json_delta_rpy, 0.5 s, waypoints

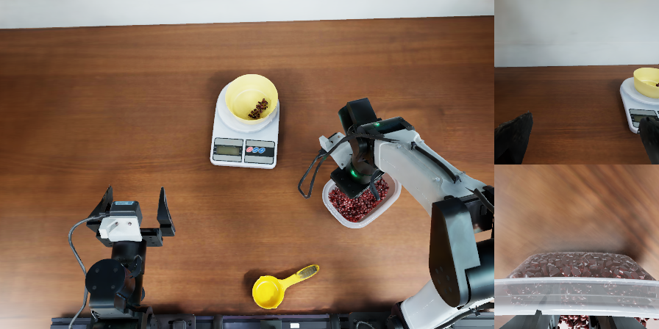R 293 -179 48, -2 -1 -100, 61 -80 -1, 19. L 244 246 185, 99 1 -13, 1 -100 0, 95. Camera 41 31 905, 34 2 -94, -1 -100 -2

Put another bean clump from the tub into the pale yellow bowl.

{"right": {"position": {"x": 18.5, "y": 19.1, "z": 85.1}, "rotation": {"roll": 0.7, "pitch": -2.1, "yaw": 0.6}, "grip": 0.16}, "left": {"position": {"x": 0.0, "y": 0.0, "z": 0.2}}}
